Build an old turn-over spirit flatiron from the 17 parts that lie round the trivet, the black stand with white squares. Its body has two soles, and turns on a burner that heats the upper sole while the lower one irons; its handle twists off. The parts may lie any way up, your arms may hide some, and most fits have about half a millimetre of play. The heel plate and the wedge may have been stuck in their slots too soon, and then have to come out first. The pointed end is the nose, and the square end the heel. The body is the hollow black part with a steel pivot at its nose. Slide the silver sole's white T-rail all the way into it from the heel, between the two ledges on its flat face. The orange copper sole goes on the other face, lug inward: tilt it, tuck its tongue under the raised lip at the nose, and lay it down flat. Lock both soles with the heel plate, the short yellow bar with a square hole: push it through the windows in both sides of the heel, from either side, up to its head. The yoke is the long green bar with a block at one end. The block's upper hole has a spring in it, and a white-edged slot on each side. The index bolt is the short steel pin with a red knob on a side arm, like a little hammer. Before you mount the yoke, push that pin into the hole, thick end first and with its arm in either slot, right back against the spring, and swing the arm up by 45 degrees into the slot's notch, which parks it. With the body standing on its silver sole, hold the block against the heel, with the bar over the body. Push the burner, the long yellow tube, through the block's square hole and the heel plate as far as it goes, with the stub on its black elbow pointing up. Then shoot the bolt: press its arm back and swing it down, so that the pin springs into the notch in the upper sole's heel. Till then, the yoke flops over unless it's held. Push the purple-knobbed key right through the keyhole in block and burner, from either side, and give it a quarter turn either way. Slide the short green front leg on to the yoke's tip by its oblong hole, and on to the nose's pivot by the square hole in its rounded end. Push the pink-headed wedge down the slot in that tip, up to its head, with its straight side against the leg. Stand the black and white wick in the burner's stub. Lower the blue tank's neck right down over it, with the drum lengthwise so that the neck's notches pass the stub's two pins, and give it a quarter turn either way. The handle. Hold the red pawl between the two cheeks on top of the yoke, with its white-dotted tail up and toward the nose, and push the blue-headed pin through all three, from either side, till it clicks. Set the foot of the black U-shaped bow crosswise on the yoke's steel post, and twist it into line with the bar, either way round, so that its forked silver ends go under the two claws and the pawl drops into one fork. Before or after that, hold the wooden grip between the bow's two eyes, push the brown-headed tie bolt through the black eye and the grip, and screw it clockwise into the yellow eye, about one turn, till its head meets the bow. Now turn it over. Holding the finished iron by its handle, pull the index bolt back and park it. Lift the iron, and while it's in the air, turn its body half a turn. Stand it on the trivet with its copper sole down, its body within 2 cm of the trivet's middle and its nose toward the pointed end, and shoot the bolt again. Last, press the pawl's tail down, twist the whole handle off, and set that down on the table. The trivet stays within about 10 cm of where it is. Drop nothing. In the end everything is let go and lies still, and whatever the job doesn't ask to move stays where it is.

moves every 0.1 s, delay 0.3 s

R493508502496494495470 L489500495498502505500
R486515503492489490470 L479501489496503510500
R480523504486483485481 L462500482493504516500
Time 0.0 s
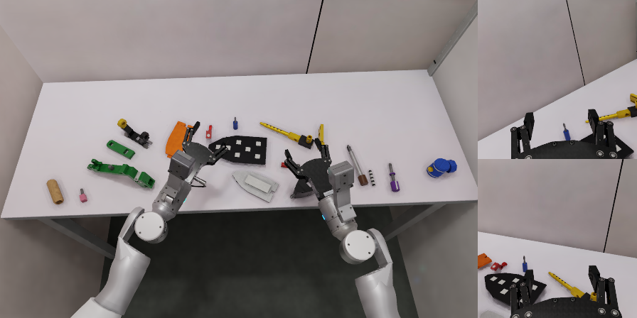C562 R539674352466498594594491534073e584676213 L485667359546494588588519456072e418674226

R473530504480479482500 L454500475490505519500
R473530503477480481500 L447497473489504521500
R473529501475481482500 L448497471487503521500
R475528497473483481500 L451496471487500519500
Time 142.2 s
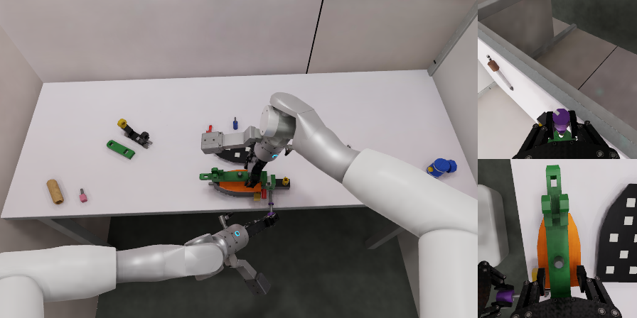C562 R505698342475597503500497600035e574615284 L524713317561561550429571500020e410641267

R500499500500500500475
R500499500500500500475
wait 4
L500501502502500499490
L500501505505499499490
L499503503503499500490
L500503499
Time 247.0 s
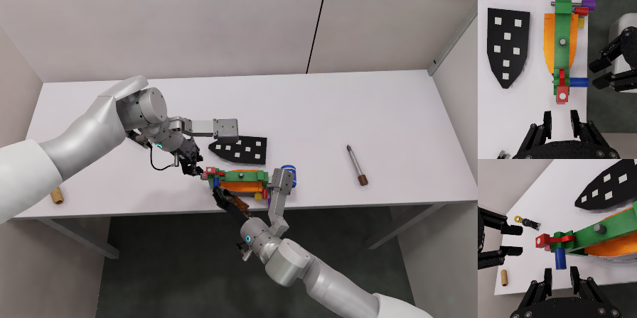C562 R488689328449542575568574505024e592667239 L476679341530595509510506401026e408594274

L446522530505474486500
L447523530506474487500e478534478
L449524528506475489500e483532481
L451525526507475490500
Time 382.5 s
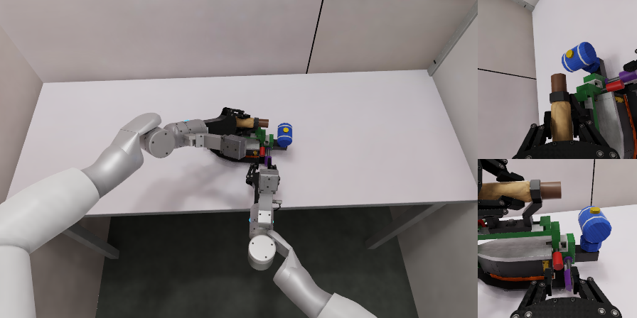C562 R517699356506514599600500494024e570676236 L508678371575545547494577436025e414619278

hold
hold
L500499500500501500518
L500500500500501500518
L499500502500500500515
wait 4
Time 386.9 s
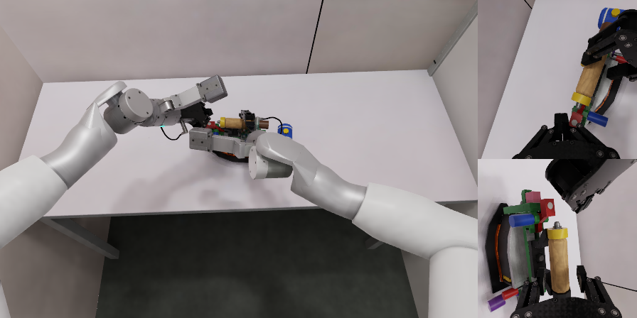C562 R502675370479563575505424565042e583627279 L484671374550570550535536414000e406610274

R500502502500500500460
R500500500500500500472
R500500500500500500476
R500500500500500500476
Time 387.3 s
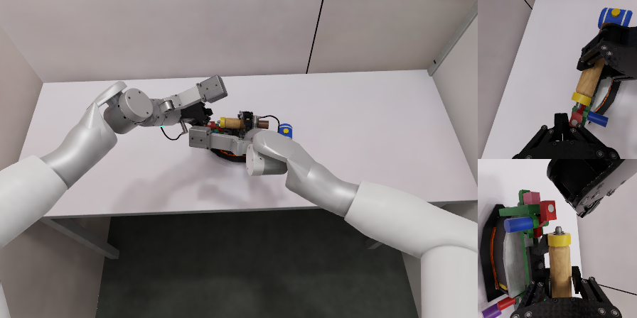C562 R501678373479563575505424565026e580628279 L484671374550570550535536414000e406610274

R500500500500500500476
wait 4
L500507498501500500500
L500514497502499500500
L501518495
L501517495500501500500
L498512498
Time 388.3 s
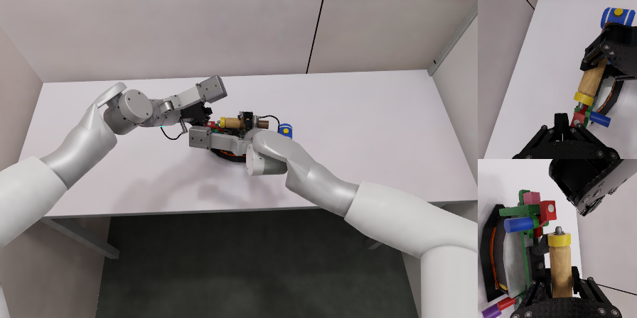C562 R501678373479563575505424565025e580628279 L483672375550569552536538415000e406611274

L495511498
L494508499
L494509499
L496507499
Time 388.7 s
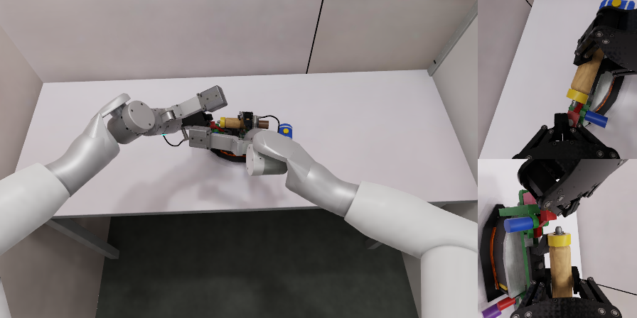C562 R501678373479563575505424565025e580628279 L483676374550568553536539415000e405613274

L498505498
L500503498
L500503498
L501503498
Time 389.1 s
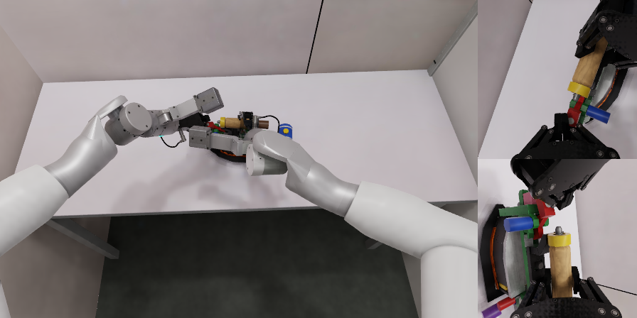C562 R501678373479563575505424565025e580628279 L481678374550568553536539415000e405614273

L501503498
L501502498
L500502498
L501502498
L501502498
L501502498
L501502498
L501502498
L500502499
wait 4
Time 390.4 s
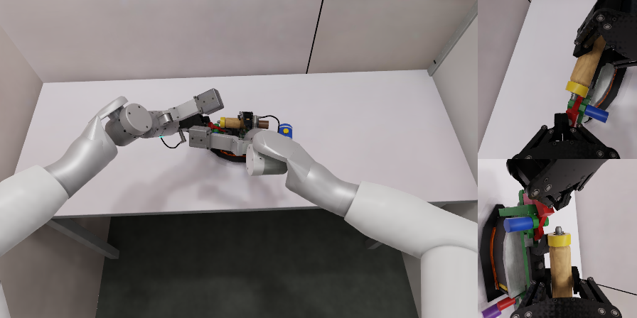C562 R501678373479563575505424565025e581628279 L481679374550569552536539415000e405614273

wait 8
R500500502500494500490
R499500504500487500490
R502500504500485499490
R502500502500485499490
R502500501500485499490
R502500501500485500490
R502500502500484500490
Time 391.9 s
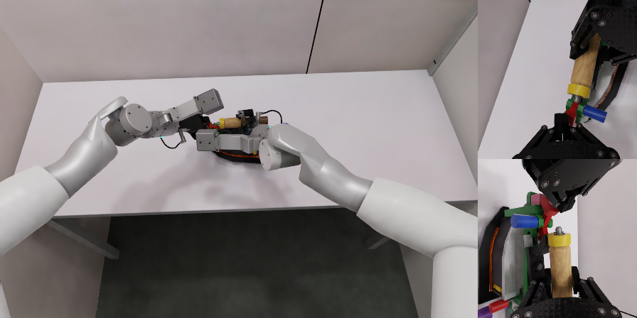C562 R500678374466563570493424565025e584625278 L481679374550569552536539415000e405614273

R502500502500484500490
R502501501501485499490
R502501501501485499490
R502501501500485500490
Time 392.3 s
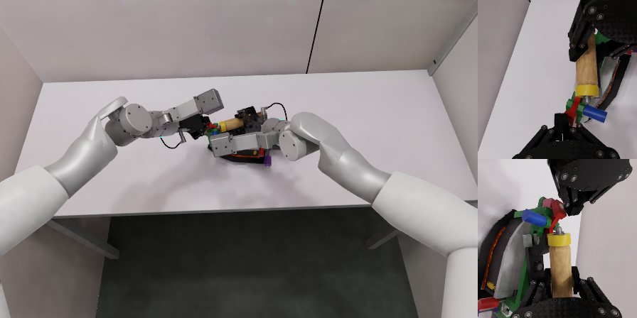C562 R499678374450563560478424561025e588622277 L481679374550569552536539415000e405614273

R502501502500485500490
R501501502500485499490
R501501502500485499490
R502501502500488499490
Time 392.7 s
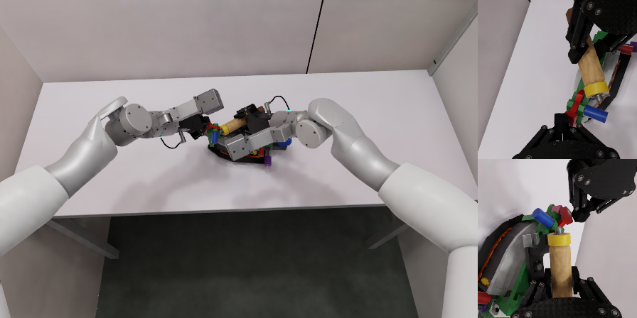C562 R499678374437562547464423553025e587621278 L481679374550569552536539415000e405614273

R502501502500490500490
R502501502500495500490
R502501503
hold
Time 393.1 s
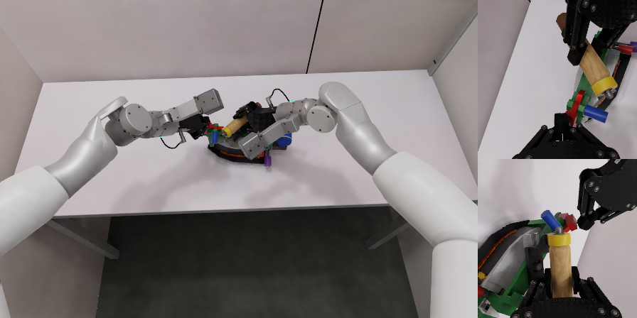C562 R498678373429562532454423545025e581621281 L481679374550569552536539415000e405614273

hold
hold
L502490500
L505481500499500500500
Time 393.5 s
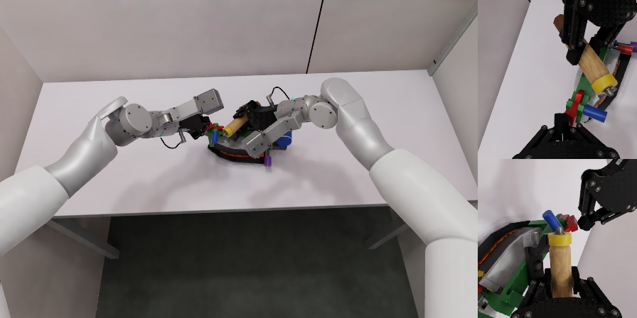C562 R498678374428562531453423544025e579621281 L481679374550569552536539415000e405614273

L503472499499500500540
L501470497499500500540
R500492500 L493469492500500500530
R499484500 L488469488501500500510
R498477501 L489476490
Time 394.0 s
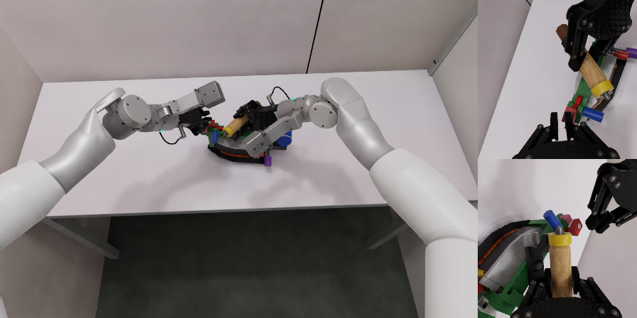C562 R499678374428562531453423544025e579620281 L482672373550570551536537414019e404611273

R497474501 L493482492
R498477501 L497490496
R498480500 L499495499
R498487500
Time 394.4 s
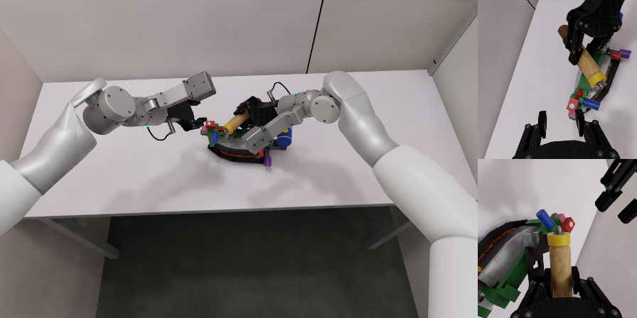C562 R499673374429563530452424544025e580618281 L478662369550570551536537414039e399607270

R497493500
R498496500
R498496500
R498496500
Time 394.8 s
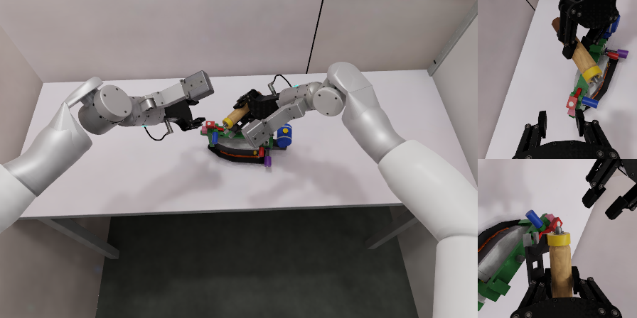C562 R499668374429563531452424544025e581616281 L478661368550570551536537414039e398606269

R498496500
R498496500
R498497500
R499498500
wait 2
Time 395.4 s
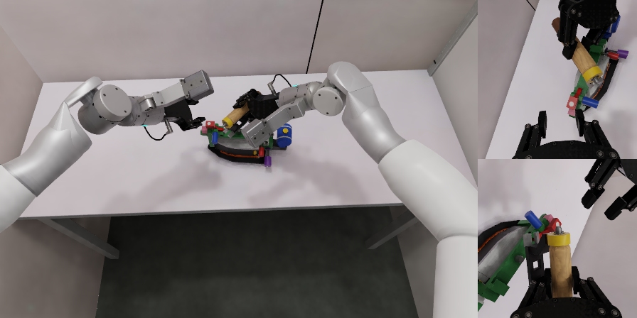C562 R499667374428563530452424544025e581616281 L478661368550570551536537414039e398606269

hold
R502501490496504496490
R504501479492508492490
R509504466494509493490
R516509459496512496490
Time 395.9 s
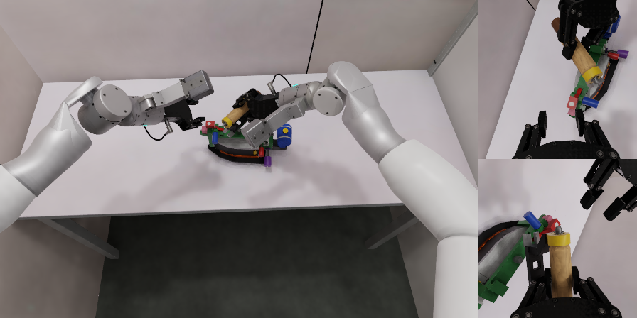C562 R499667373429564531452425546025e583616281 L478661368550570551536537414039e398606269

R524519458498512498490
R525524461499511500490
R527532466499511499490
R526536470499511499490
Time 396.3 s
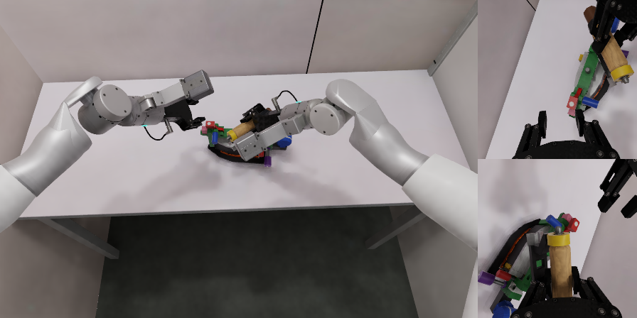C562 R504669361440571538457432559025e595613275 L478661368550570551536537414039e398606269

R521542475499510500490
R518547480499509500490e512522484
R512545485498505499490e505522490
R507540490
